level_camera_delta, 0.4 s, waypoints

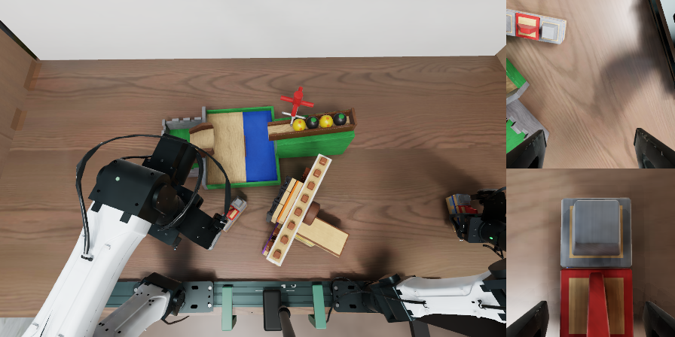R 560 775 137, -1 87 50, 100 0 1, 58. L -158 591 100, 0 100 -1, -45 -1 -89, 57. Camera 806, -2 94 34, 100 2 0

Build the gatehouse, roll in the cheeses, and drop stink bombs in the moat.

R501492501500498500460 L515493501509503494534
